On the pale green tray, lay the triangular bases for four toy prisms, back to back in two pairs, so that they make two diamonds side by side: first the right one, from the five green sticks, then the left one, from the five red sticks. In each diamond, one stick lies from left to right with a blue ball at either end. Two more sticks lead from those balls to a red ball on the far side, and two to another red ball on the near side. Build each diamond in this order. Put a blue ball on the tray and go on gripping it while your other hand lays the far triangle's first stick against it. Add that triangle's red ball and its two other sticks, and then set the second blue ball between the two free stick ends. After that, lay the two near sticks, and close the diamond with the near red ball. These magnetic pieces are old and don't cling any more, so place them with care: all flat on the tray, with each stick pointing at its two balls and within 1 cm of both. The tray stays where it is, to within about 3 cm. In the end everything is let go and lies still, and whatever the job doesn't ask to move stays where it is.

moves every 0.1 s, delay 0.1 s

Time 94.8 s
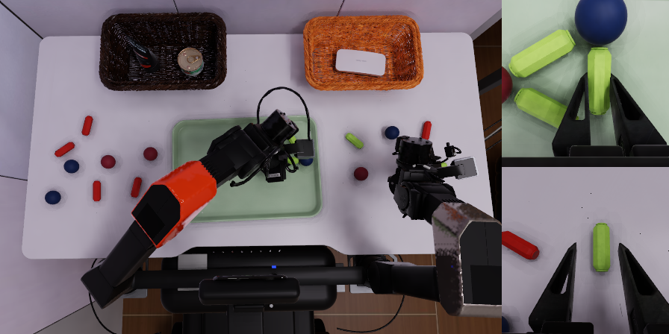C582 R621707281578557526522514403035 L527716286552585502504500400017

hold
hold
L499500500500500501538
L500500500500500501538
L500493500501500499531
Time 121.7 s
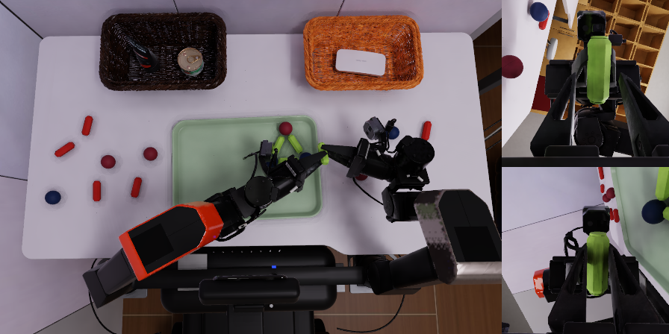C582 R542688289407516534507596474017 L545687284586507551493404526036

hold
hold
hold
hold
hold
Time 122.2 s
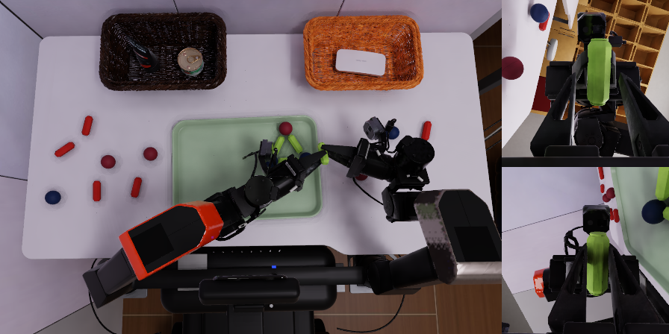C582 R542688289407516534507596474017 L545687284585507552493404526036

hold
L500500500501500500464
L500500500501500500464
L500500500500500500478
L500501499500500500484
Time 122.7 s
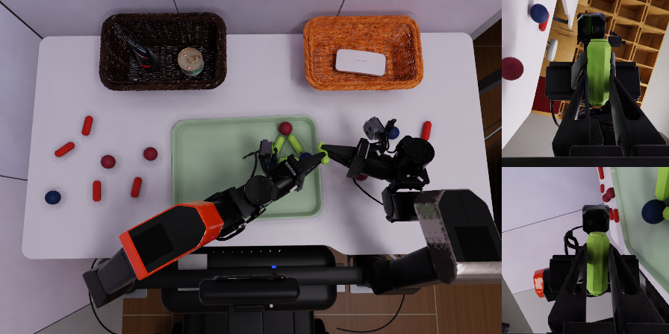C582 R542688289407516534507596474017 L545687285585507552493404525017

L500500499500500500484
L500500500500500500484
R500499500500500500519
R500499500500500500519
R505498498500500500516 L494500497
R510498496 L488499495
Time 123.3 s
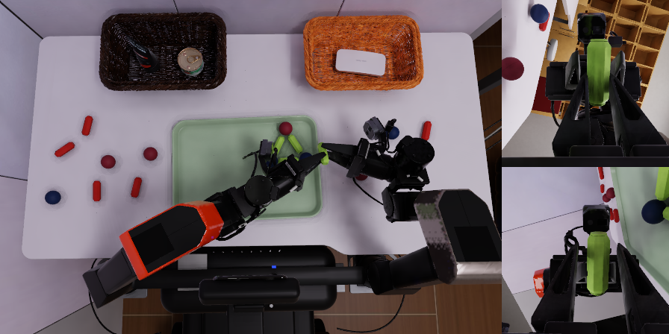C582 R542688288407516534507596473033 L544687284585507552493404526017

R514497496 L483499493
R514496496502501499500 L480494492
R510497502506503495500 L484495494500499504490
R506498506510505491500 L489497496499498509490
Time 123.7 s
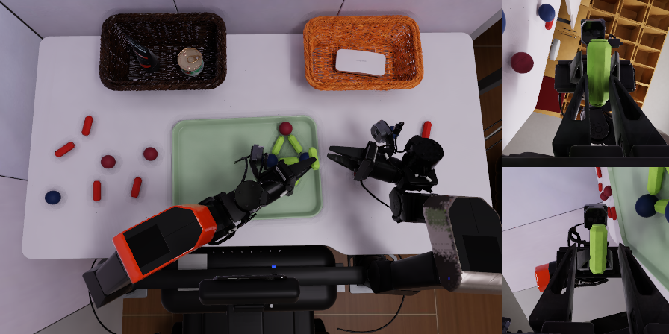C582 R547689287408518534509596474034 L539689282585510552495404526017

R507500510516507484500 L491496496498498516490
R509502511521508478500 L490496495498497521490
R512502508522507473500 L489493493498497524490
R514503505522505469500 L489493491497497526490
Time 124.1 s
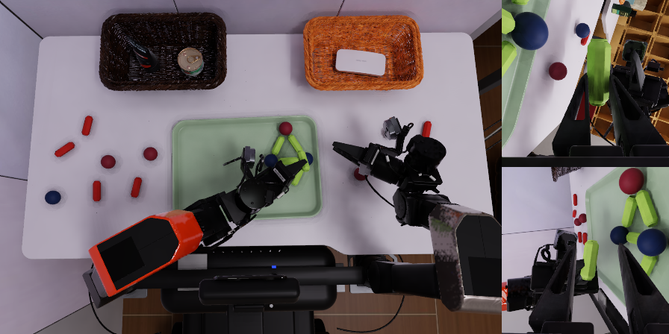C582 R551691291418530549532595495034 L534693281576535554520407531017

R516503500520502466500 L489496491497497528490
R517504496518500464500 L490498491497497529490
R519505490515496463500 L490503491496497529490
R520506486513493462500 L491506492496497529490
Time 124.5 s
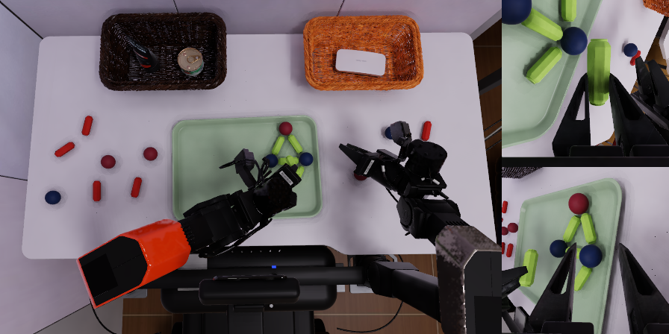C582 R558695291439550562573566518034 L527694278552565555554425538017

R523508482509490461500 L491513492496497530490
R524510478506487460500 L492516492496497530490
R522509477502487465500 L495518493496497526490
R519507478500487470500 L498519494497498522490
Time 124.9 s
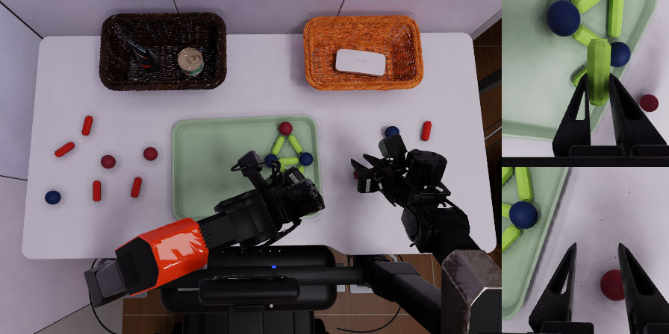C582 R568701284464570561592515537034 L522697276518583553576454546017

R513508484498490480500 L500523496497499516490
R508510489495493487500 L503525497498500511490
R504510495495497494500 L503522499499500507490
R501509499495499498500 L503517499499500504490
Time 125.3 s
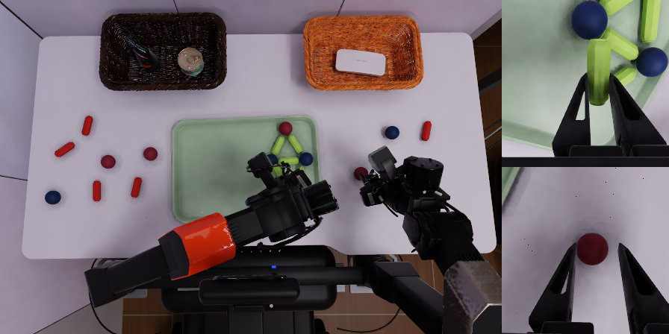C582 R573705278477580555588492548034 L521705275500587550583472549017

R500506500 L502509498
R500503500 L501502498
L501499499
L501498499
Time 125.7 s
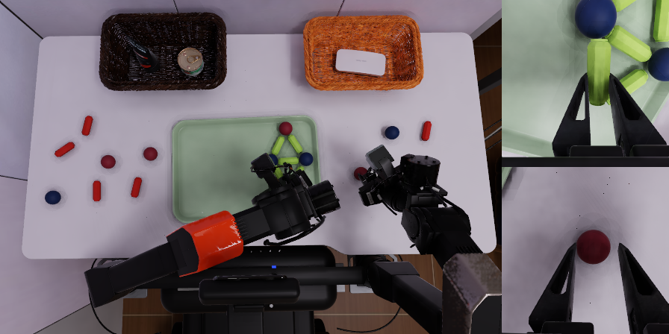C582 R573707278477582553587493548034 L521709275498587549583475549017

L501498498
L501498499
L501499499
hold
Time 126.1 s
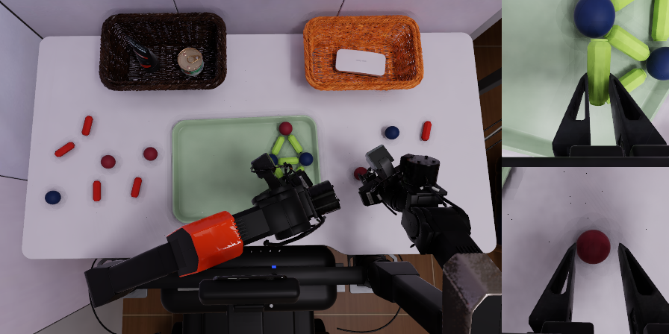C582 R573707278477582552587493548034 L521708275498587549583474549017

hold
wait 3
R500506500498500500519 L500505499
R500512500495500501519 L500510499499500501490
R500520500492500501511 L499514499499500502490
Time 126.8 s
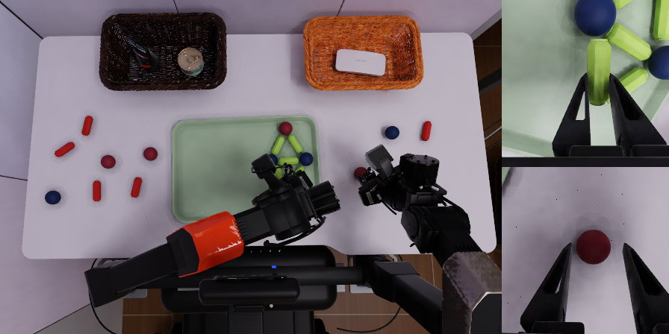C582 R573708278477583551587494549047 L521709275498587549584475549017

R500523500490500501500 L500516501499500503490
R500519499491500501500 L499516501499500503490
R499513499494500501500 L500514501499500503490
R499506500 L500509501
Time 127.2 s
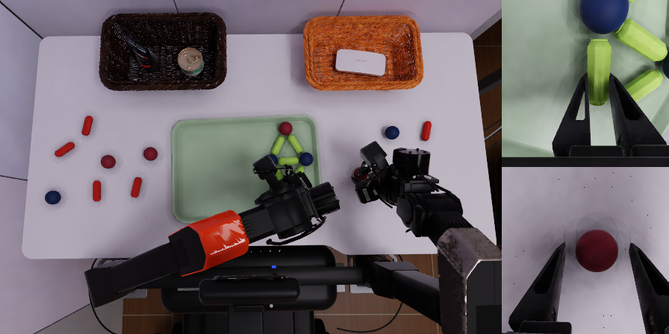C582 R573715278477588542587499549053 L522714274496588548584477549017

L500506502
L499504501
L499502501
L499501501
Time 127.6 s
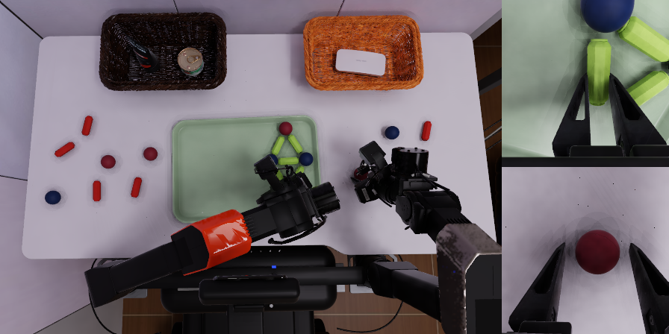C582 R573715278477588541587500549053 L522716274495588548584478549017

L499501501
L499502501
L499502501
hold
R501500500500500500460 L499501500499500501514
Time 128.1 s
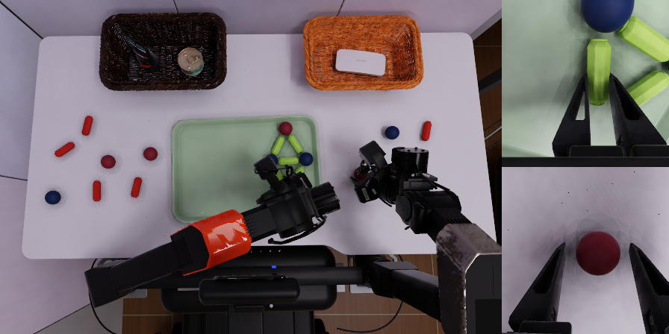C582 R572715278477588541587500550053 L522716274495588548584478549017

R501500500500500500460 L500501500499500501513
R500500500500501500460 L500494500500500499511
R500500500500500499466 L498486500501500498500
R500492500503500499466 L497471499502500495500
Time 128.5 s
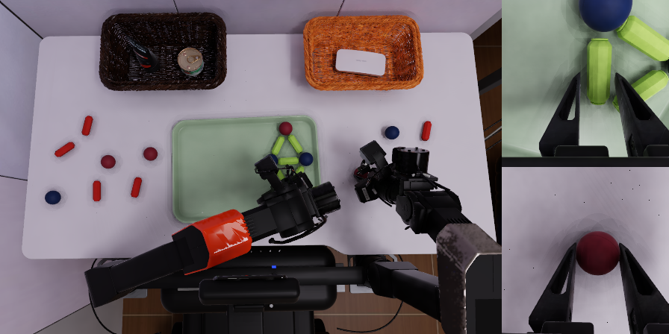C582 R572715278477588541587500549034 L522715274495588548585478549029

R500484500507500499466 L497459498502500493500
R500472502513500500490 L503451496501506488500
R499465502516500500490 L508450494499511485500
R489465502516497506490 L517448490496520479500
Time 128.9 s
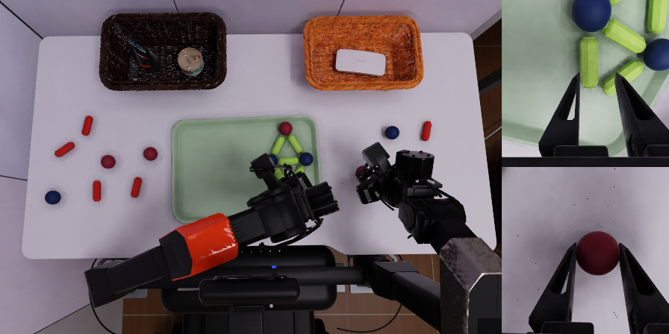C582 R572709278477584549587495549034 L522704273505588547585471544029

R480468504516495513490 L525445486494529474500
R466473502513490523490 L524444487493530472500
R457476500511486529490 L522444489493529473500
R454476491508481533490 L518461494496520480500
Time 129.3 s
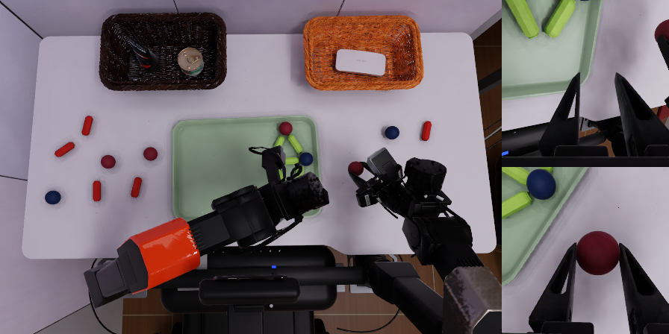C582 R561697279452564559581507558034 L533687266549583526584447513029

R453476483505477535490 L515477499498512487500
R465481478502478530490 L510494500499506495500
R474486476500480525490 L507502503
R485492482499486516490 L504502503
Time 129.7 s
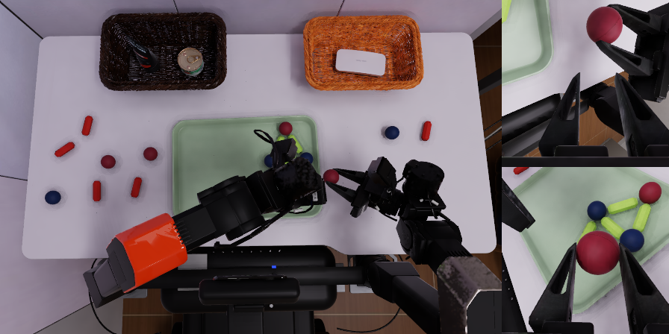C582 R545687271413529541549533581034 L538680265564575514576435502029

R492497487499491509490 L502499502
R497499494499496504490 L501497501
R499500498 L501496501
L500496501
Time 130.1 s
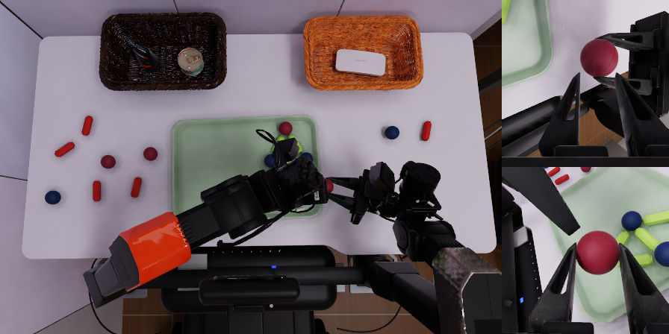C582 R542685267407519531536539585034 L539681265564575514576435502029

L500496501
L500497501
L500498501
hold
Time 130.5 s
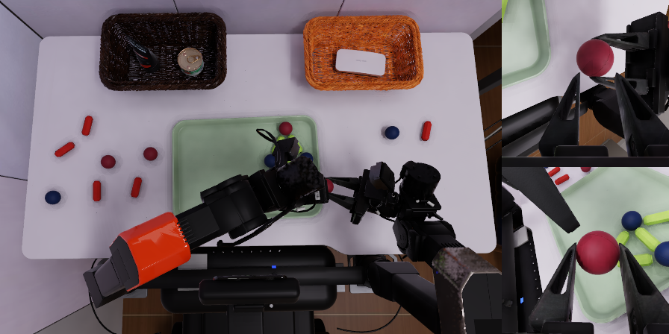C582 R542685267407519531536539585034 L539680265565575514575434501029

hold
hold
L504504502500500500525
L508509502499500500525
L512516502499500500515
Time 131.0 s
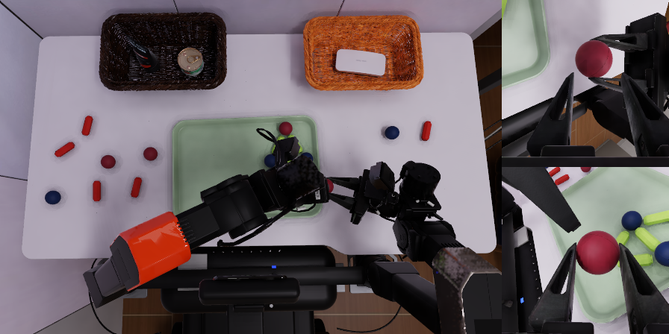C582 R542685267407519531536539585034 L540681265565575514575434501046

L515520502
L512516501
L509512499
L505505499
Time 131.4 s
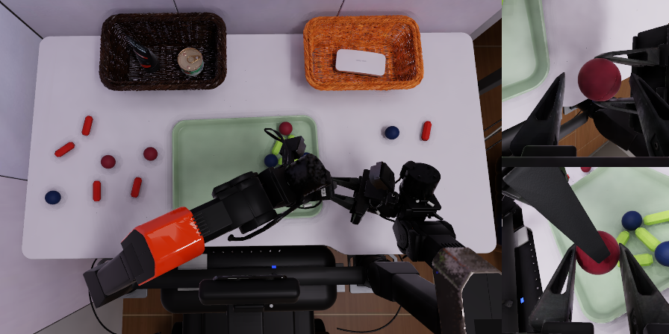C582 R542685267407519531536539585034 L544686267565575514576435502054

L503501498
L502500498
L502500498
L502500498
L502501498
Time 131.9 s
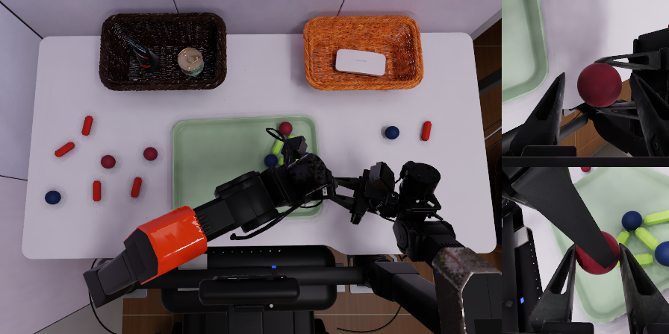C582 R542685267407519531536539585034 L544687267565575514575434502054

L501501498
hold
hold
hold
L500500500500500500460
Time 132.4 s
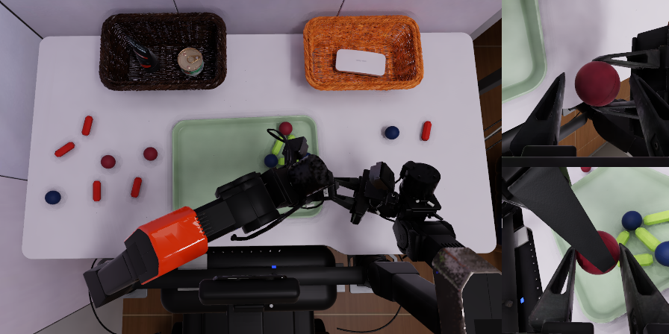C582 R542685267407519531536539585034 L545687267565575514575434502054

L500500500500500500460
L500500500500500500460
L500500500500500500466
L500500500500500500466
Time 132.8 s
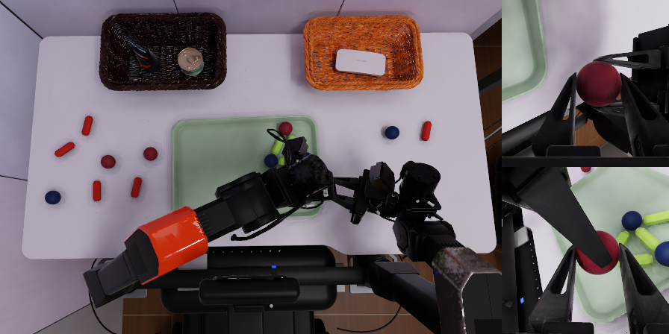C582 R542685267407519531536539585034 L545687267565575514575434502035

L500500500500500500466
R500500500500500500520
R500500500500500500520
R503499499500500500517 L497496504
R507499498 L493492507
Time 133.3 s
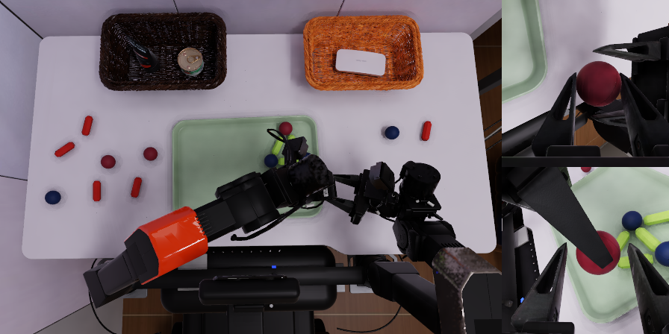C582 R542685267406518530535539585051 L545687267565575514575434502035

R509499501499502499500 L489489510
R509498505499503498500 L486487514
R511502517495508495500 L483496509505500507490
R514505528491513491500 L481507502509501513490
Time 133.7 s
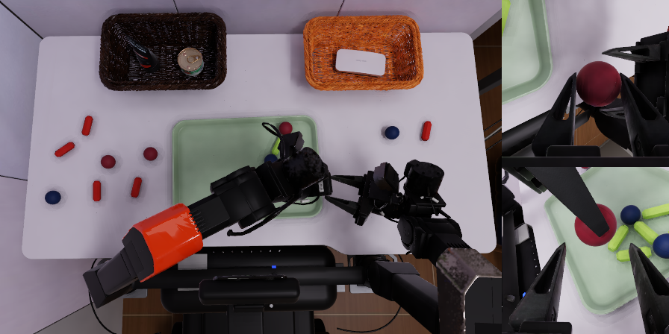C582 R545686267408521532538541583052 L541685270563576514577436501035

R522510539486521487500 L474524493515502524490
R529513547482527484500 L468535486520503533490
R538514548480532483500 L471538483518504533490
R542514545480533484500 L477538485515504530490
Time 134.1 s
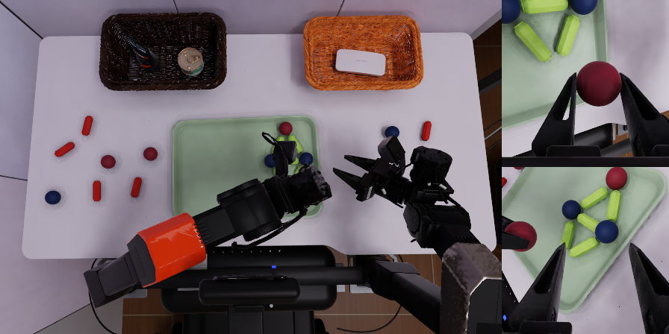C582 R554690283428547551570546555052 L530693269535588533594467489035

R547514538480534484500 L489533494510503521490
R550515534481535484500 L500529498505502513490
R553515528482536484500 L506520502503500505490
R554516523483536484500 L506514503
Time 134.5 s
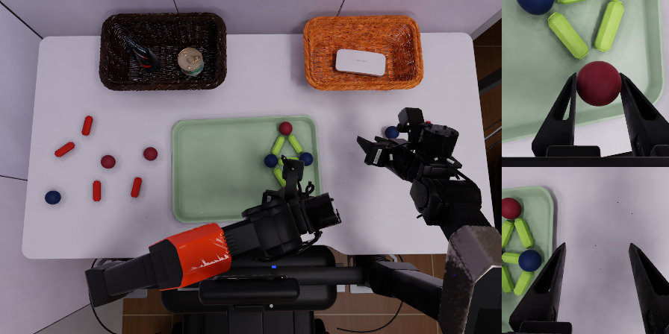C582 R574696298472575561594535500052 L526704266513589544598493484035

R548516516485531485500 L504507502
R542515512487526486500 L501502502
R529515507490518490500
R518515505492512493500
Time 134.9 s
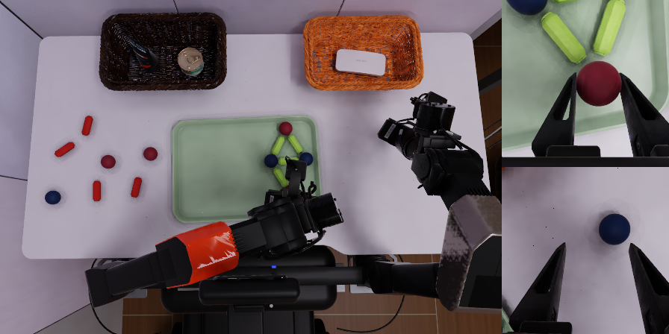C582 R592701303512586549589512456052 L527707267512589544598494484035

R509514502494505497500
R503512502496501499500
R502507500
R502503500
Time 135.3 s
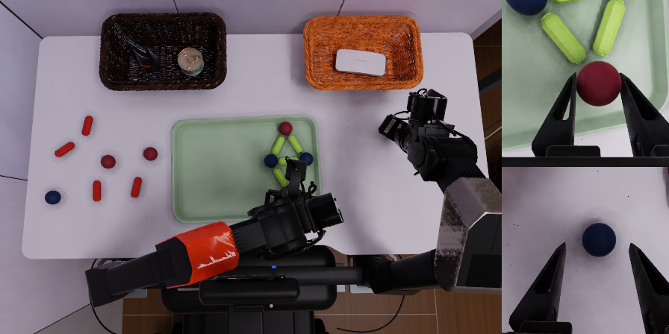C582 R595706304519589542586505449052 L527707267512589544599494484035

hold
hold
R502506500498500499500 L500505499499501501490
R502513500496500499500 L501510499499501502490
R501520500493500500500 L501515499499500503490
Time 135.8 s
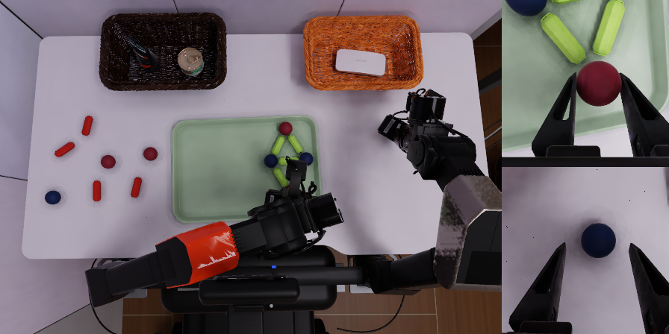C582 R595707304519589541586504449052 L527707267512589544598495483035

R501523500492500500500 L500519499499500504490
R501518500494500500500 L500518499498500504490
R501512500496500500500 L500514499499500503490
R501505500 L500509499
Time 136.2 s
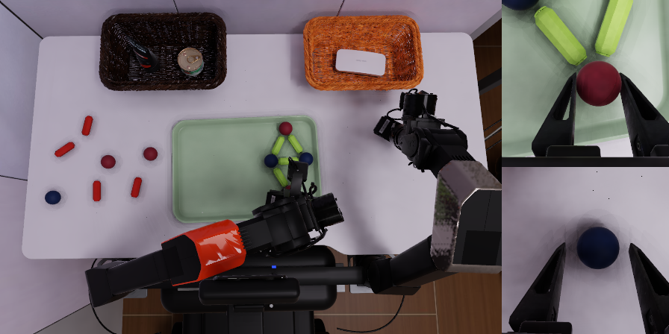C582 R595714304519592533586501449052 L528713266509590543599498483035

L500506499
L500503500
hold
hold
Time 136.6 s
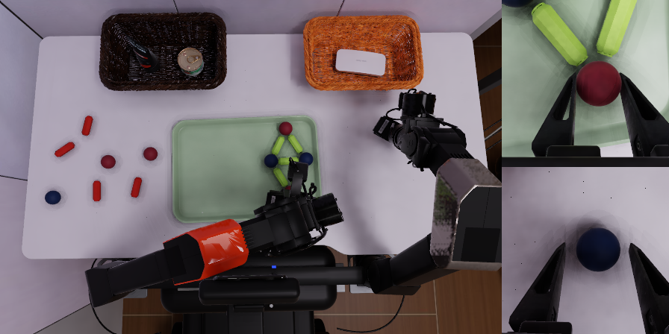C582 R595715304519593533586500449052 L527714266508590542599500483035

hold
hold
R501501500500500500460 L501500500499500500516
R500501500500500500460 L500500500499500500516
R500501500500500500460 L500493498500500499514
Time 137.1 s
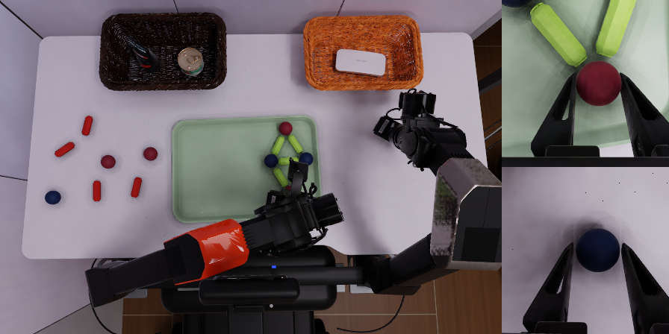C582 R595715304519593533586500449037 L528714266508590542599499483042

R500501500500500500466 L499485497501501498500
R500493500502500500466 L499473495501501495500
R500485500505500500466 L499462493502501493500
R499473501508500500490 L491463493503502493500
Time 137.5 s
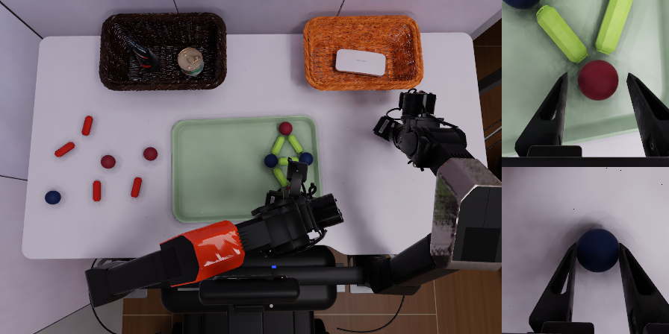C582 R595714304519592533586500449034 L527709266511590543598497483049

R499464500511499499490 L482469495503502495500
R491468499510491500490 L462478499503501498500
R484474498507483501490 L450483503503500499500
R471483492505471503490 L434487505504499500500
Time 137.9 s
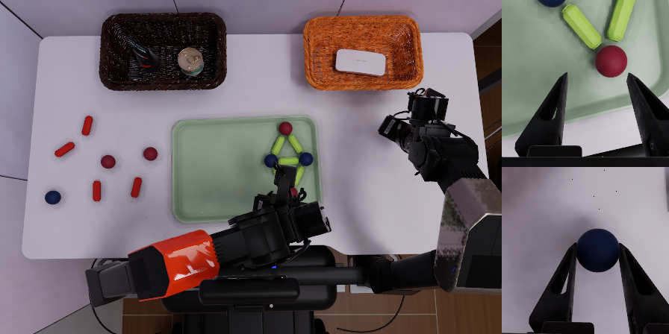C582 R594704304516588544590505457034 L519702264515588546598494480049

R461487489504461504490 L427487508505499499500
R454489483506454504490 L423488506505499499500
R451489480508451504490 L423488507506498498500
R451492475511451505490 L424492506506499498500
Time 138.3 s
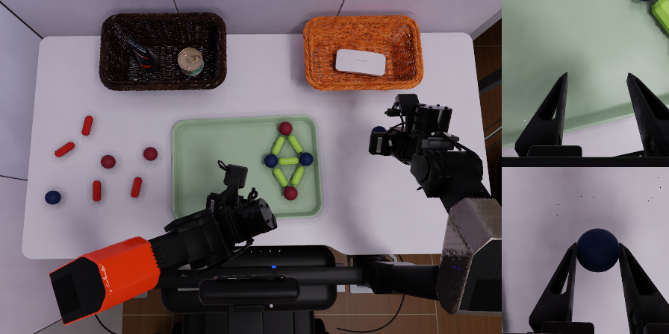C582 R578700299484585550598510515034 L492700266514585551598497479049

R452493474512451506490 L424495506506499499500
R455496472514453507490 L424498506505498499500
R457497472515455509490 L424499506505498498500
R461501470516458512490 L424501506506497498500
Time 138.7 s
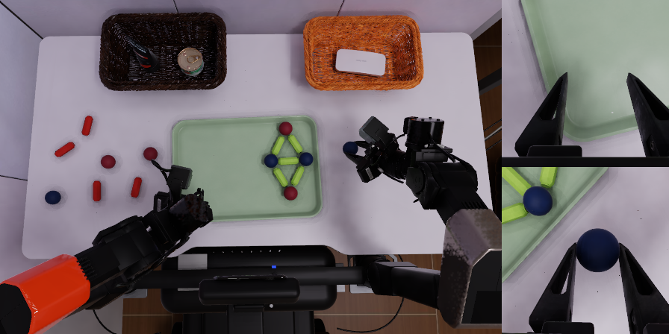C582 R559697289444573540564507577034 L464700268513582556597500477049

R463503470516460514490 L424503505507496498500
R468507471514465517490 L433504504506496498500
R470508472513468519490 L441504504505495499500
R478510476511476518490 L459506504501495500500
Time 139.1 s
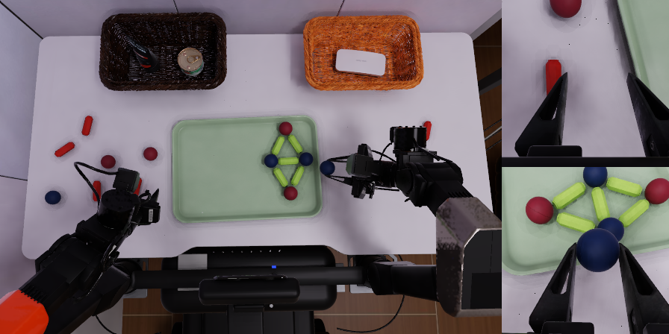C582 R545697277415550516513490599034 L438703269515578561597500476049

R483510480507482517490 L472511503498495500500
R489513487501489512490 L487512501496498500500
R493516492496494508490 L493512500495498501500
R497515496494498504490 L499507500496500501500
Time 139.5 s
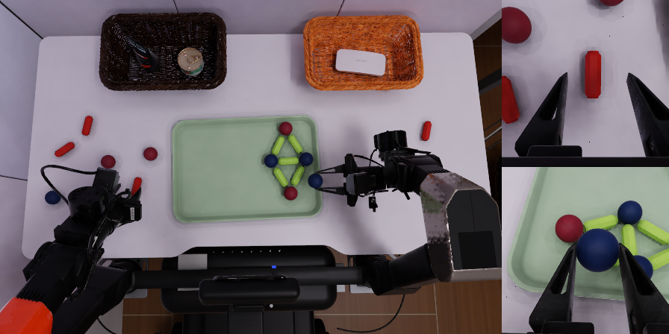C582 R540701271405531500493480598034 L429707270512579560598500480049

R498513498493500502490 L500503500
R499507499496500501490
R499502499
hold
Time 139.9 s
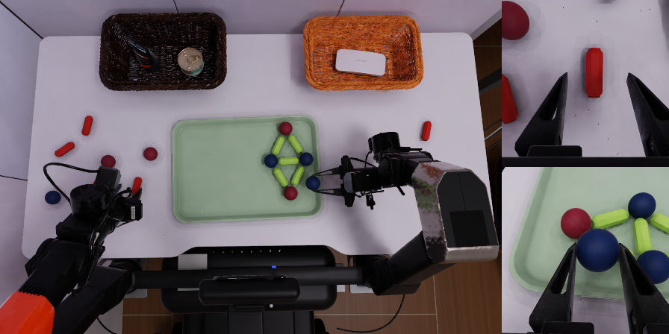C582 R539705270404529497493486599034 L429708270512581558598500480049

hold
hold
R499504499498499501490 L500507501497500501487
R499509499496499500490 L500514500493500501487
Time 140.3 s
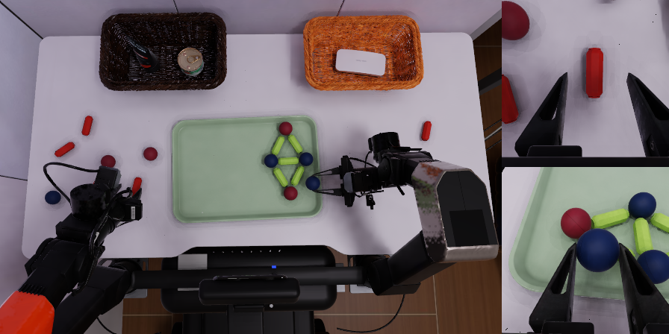C582 R539705270404529497493487599034 L429708270512581557598500480047

R499516500493500500490 L500522500489500502492
R499518500492500500490 L500525500487500503500
R499516500492500500490 L500520500490500502500
R500513500493500500490 L500514499493500501500
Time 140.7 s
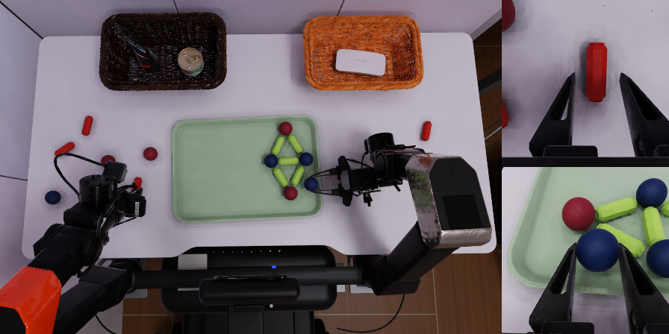C582 R539710270404529494492494600034 L429715270510588547598500480037

R500508500495500500490 L500507500497500501500
R500505500497500500490 L500502501
R500504500
R501503500
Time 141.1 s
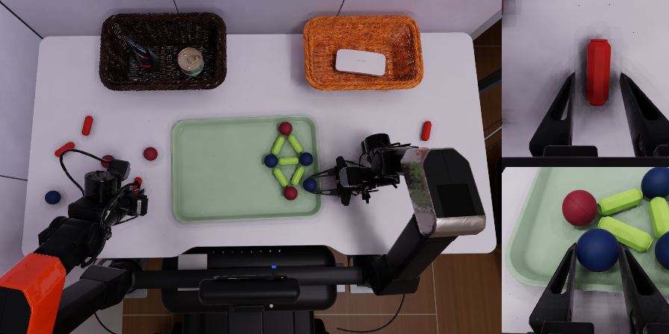C582 R539712270404527493492500600034 L429718269509590543598500480037

R501503500
R501503500
R501503500
R501503500
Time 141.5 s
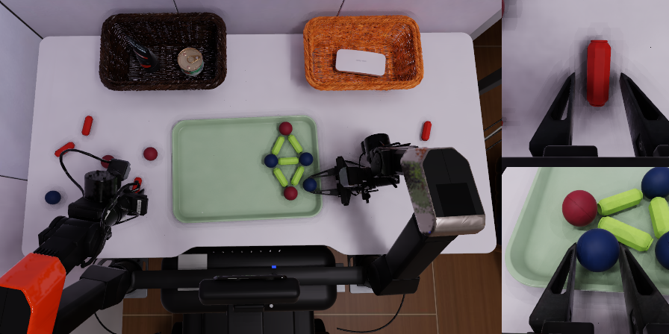C582 R539712270404527493492500600034 L429718270509590543598500480037

R500503500
R500503499
R501503500 L500500500500500500463
R501502501 L500501500500500500463
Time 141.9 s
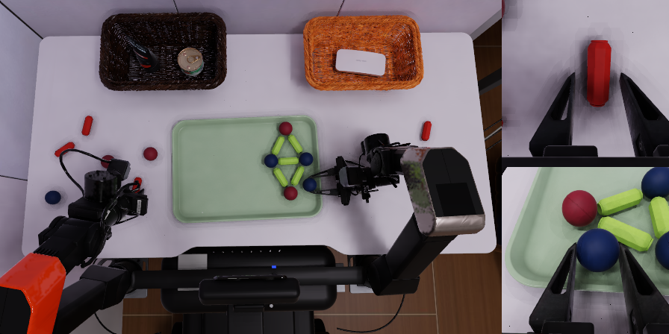C582 R539712270404527492492501600034 L429718270509590543598500480030

R501502500 L500501500500500500477
R501502500 L500501499500500500484
R501502500 L500492500504500499484
R501503500 L500484500508500498484
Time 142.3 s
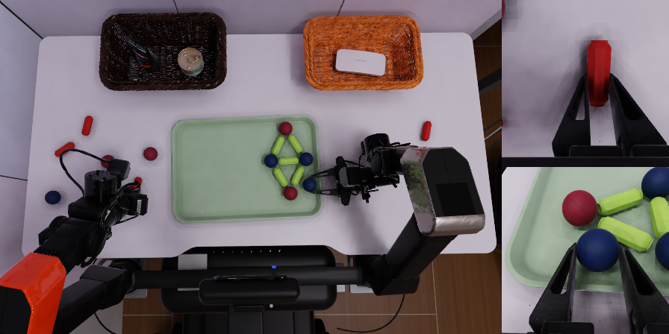C582 R539712270404527492492500600034 L429718270509590543598500480017

R500503499 L501471501514500497490
R500502500 L501463501518500496490
R501502500 L509463499517501496490
R501502500 L517469497514501497490
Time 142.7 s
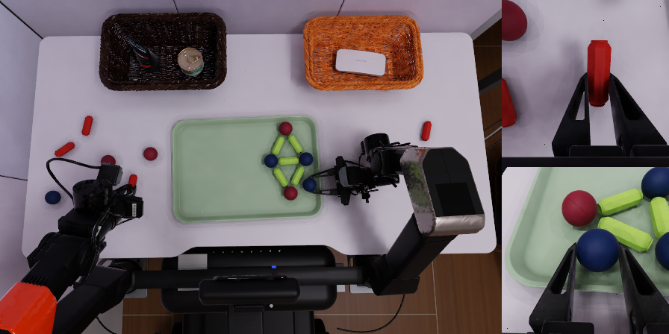C582 R539712270404527492492501600034 L429708271511581558598500480017

R501502500 L535480495506504498490
R501502500 L549487493501506498490
R501502500 L564492491497508499490
R501502500 L571495489495508500490
